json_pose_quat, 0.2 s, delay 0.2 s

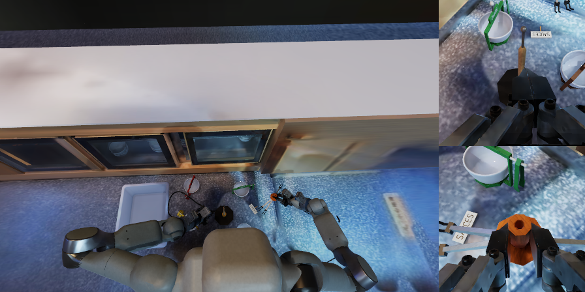R 413 -346 162, 44 54 -72, 77 -63 0, 18. L 301 53 296, 38 -63 -68, -85 -52 0, 0. Camera 37 43 1508, 50 -3 -87, -5 -100 1
{"right": {"position": [0.413, -0.346, 0.162], "rotation": [0.161, -0.837, -0.396, -0.341], "gripper": 0.018}, "left": {"position": [0.301, 0.053, 0.296], "rotation": [0.197, 0.798, -0.449, 0.351], "gripper": 0.000}}

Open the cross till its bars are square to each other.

{"right": {"position": [0.427, -0.249, 0.243], "rotation": [0.135, -0.864, -0.328, -0.357], "gripper": 0.000}, "left": {"position": [0.369, -0.006, 0.309], "rotation": [0.197, 0.783, -0.499, 0.314]}}
